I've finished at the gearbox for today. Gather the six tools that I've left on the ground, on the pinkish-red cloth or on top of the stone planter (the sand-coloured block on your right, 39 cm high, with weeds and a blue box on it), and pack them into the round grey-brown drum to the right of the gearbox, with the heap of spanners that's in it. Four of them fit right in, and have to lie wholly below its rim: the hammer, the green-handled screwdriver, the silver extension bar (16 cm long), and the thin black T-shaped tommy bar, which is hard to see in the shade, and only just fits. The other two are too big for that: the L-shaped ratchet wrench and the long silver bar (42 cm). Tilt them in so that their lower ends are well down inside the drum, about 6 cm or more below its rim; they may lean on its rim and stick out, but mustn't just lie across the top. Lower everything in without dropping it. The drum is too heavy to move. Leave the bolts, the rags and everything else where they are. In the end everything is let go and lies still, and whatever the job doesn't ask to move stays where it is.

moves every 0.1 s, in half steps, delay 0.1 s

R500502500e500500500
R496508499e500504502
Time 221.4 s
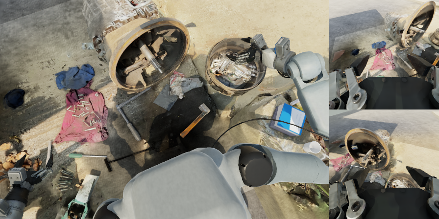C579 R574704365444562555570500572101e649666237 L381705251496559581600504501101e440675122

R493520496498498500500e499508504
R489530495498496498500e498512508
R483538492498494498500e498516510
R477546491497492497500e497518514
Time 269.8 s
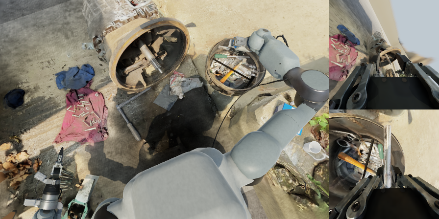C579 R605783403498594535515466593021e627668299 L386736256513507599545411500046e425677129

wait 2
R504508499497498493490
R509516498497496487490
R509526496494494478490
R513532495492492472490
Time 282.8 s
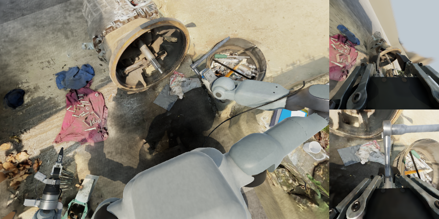C579 R563779357492590543578479559016e637663287 L386736256513507599545411500046e425677129

R644486589508504502490
R646486591507506504490
R657486598508508500490
R643496578504506499500
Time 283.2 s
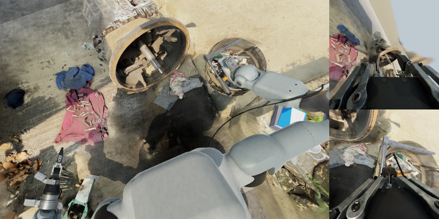C579 R588775376487587548579480558000e641656280 L386736256513507599545411500046e425677129

R624502562502506500500
R599502542502506500500
R500500500500500500500
R500500500500500500500
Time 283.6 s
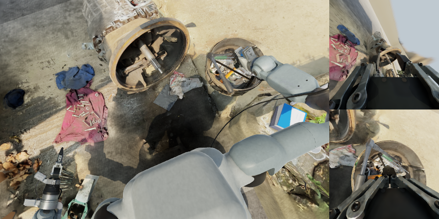C579 R599774384487586550580479557000e642655280 L386736256513507599545411500046e425677129

hold
R542504505499504496500
R529506498
R522508494
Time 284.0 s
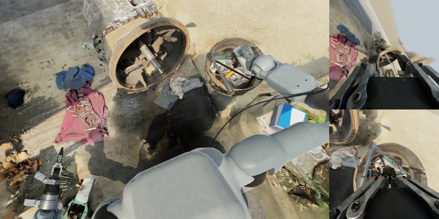C579 R596773384484585549579481559000e642655280 L386736256513507599545411500046e425677129

R524508495
R522508494
R518508494
R511506494
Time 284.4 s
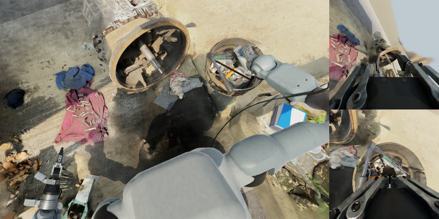C579 R597773384485586549579481558000e642655280 L386736256513507599545411500046e425677129

R507504495
hold
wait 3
R497502495494502507540
R492504488486504515540
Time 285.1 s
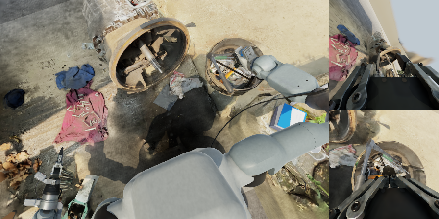C579 R598774383484587547580483558006e642655280 L386736256513507599545411500046e425677129

R491504486476508524537
R487502485473510531518
R483502486468510536506
R484506478463512539500
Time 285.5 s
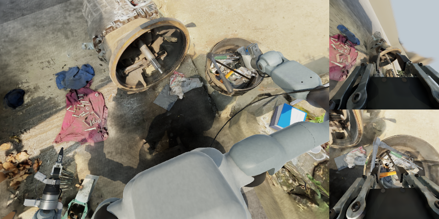C579 R595777377467590529584513553043e641657282 L386736256513507599545411500046e425677129

R487504483462512541500
R491506484463512539500
R492514488469512530500
R488522489475510523500
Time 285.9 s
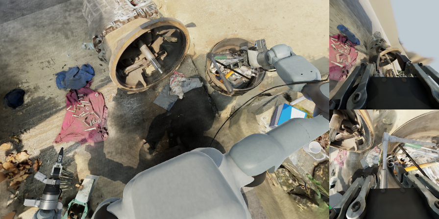C579 R590778372444582510578548539043e637663288 L386736256513507599545411500046e425677129

R474538496487504514500
R466552505495502505500
R462550504
R466542505
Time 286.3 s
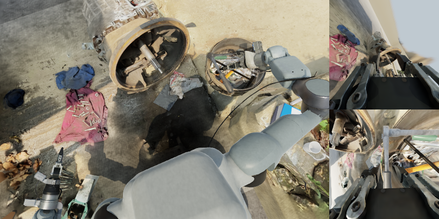C579 R584786372439579506576556533043e632670293 L386736256513507599545411500046e425677129

R478528506
R487518503
R493508503502500500460e494494511
R498502502502500500460e496490509
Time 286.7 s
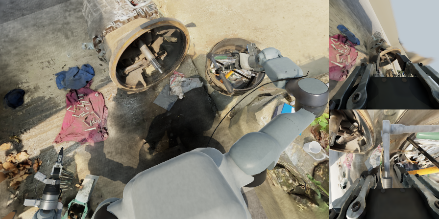C579 R581790372439579506576556533032e630673295 L386736256513507599545411500046e425677129

R498500502500498498468
R500500502500498498484
R500500502500500498484
R500500502502500500484
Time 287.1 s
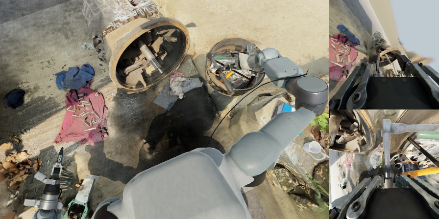C579 R581790372439579506576556534016e629672296 L386736256513507599545411500046e425677129

hold
hold
hold
hold
